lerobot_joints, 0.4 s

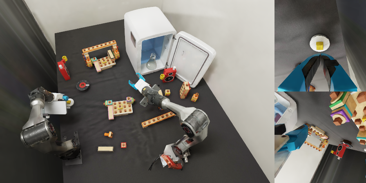R joints 21 88 -53 -66 17 1, 442 -57 135, 75 29 -60, -60 67 -43, 55. L joints 98 81 -52 -13 49 -7, 330 403 72, 34 -3 -94, 11 99 1, 0. Camera -191 -45 1030, 51 -3 -86, -3 -100 1
{"right_j1.pos": 21.3, "right_j2.pos": 88.5, "right_j3.pos": -53.0, "right_j4.pos": -66.2, "right_j5.pos": 17.1, "right_j6.pos": 1.0, "right_grip.pos": 41, "left_j1.pos": 98.3, "left_j2.pos": 81.3, "left_j3.pos": -52.3, "left_j4.pos": -12.8, "left_j5.pos": 49.3, "left_j6.pos": -6.8, "left_grip.pos": 0}

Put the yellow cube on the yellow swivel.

{"right_j1.pos": 21.3, "right_j2.pos": 88.4, "right_j3.pos": -53.0, "right_j4.pos": -66.2, "right_j5.pos": 17.1, "right_j6.pos": 1.0, "right_grip.pos": 42, "left_j1.pos": 98.7, "left_j2.pos": 82.1, "left_j3.pos": -50.9, "left_j4.pos": -13.8, "left_j5.pos": 47.3, "left_j6.pos": -5.9, "left_grip.pos": 0}
